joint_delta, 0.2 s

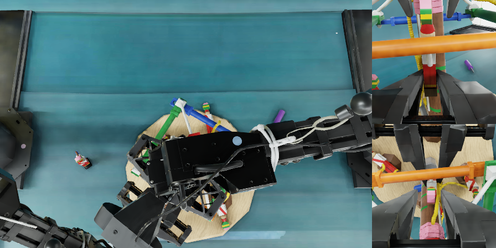R joints 12 29 -37 0 95 -42, -100 27 213, 0 4 -100, 60 80 4, 24. L joints -37 36 17 -84 -96 40, -84 21 141, 78 -61 12, -61 -79 -6, 11. Camera -160 12 775, 28 -1 -96, 0 -100 1

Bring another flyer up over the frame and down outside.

R495499512501487492501 L500500500500500500489
